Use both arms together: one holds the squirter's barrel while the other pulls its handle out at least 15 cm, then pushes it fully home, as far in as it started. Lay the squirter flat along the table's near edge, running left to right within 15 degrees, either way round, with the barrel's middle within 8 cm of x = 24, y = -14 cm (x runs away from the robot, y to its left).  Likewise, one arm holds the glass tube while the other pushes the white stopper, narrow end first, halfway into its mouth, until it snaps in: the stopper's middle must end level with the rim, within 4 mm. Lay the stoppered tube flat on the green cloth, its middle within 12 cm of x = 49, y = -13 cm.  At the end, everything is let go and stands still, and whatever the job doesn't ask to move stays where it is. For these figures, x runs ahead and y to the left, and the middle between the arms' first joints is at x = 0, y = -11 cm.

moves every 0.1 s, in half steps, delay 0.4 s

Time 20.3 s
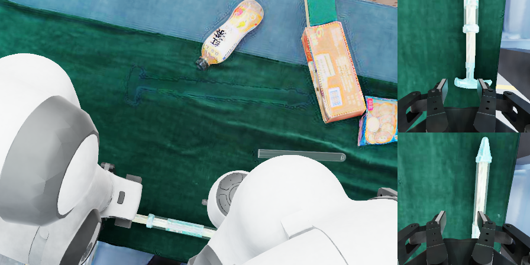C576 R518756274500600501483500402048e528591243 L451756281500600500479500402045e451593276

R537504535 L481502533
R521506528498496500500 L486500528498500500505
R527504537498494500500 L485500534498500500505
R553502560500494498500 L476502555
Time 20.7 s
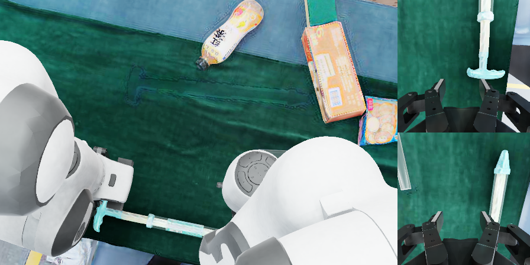C576 R526755282500600501485501401056e535592246 L447756289500600500479500402051e446592276

R539504536 L480500536
R523504528498498500507 L484502528500500500505
R525504535498496500507 L487502534500500500505
R547502551500496500505 L480502546
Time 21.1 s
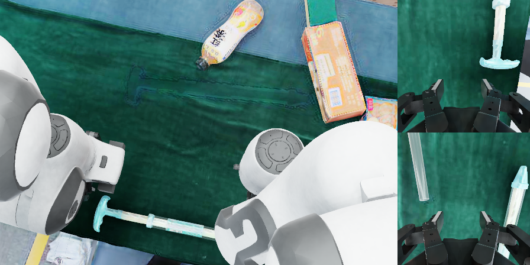C576 R534756291500600501489501401055e542593249 L443757297500600500480500402056e441592277

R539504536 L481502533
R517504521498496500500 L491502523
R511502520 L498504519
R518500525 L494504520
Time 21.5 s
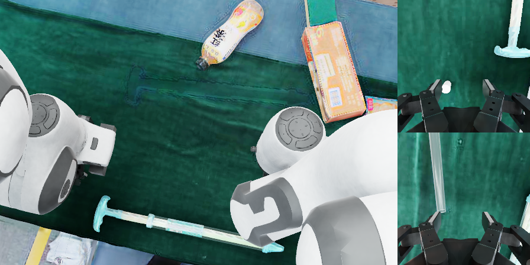C576 R541756299500600500491500400062e548595250 L439757304500600500480500402061e437592278

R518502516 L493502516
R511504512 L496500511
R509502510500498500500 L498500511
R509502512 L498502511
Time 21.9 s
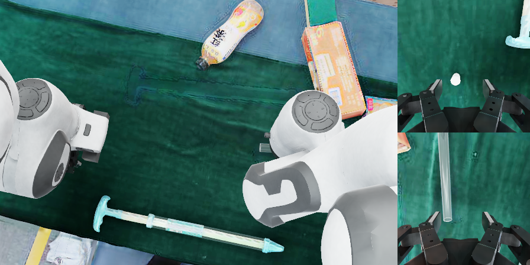C576 R545756303500600500493500400062e553597251 L436757308500600500480500402061e434593279

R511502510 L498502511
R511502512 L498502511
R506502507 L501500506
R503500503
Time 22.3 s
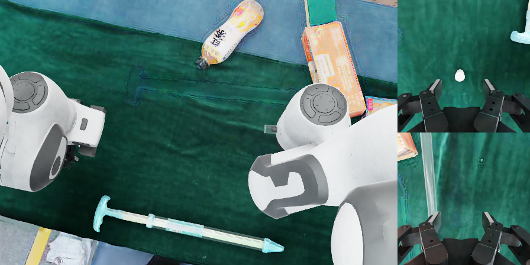C576 R547757305500600500493500400062e555598252 L435757310500600500480500402061e432593279

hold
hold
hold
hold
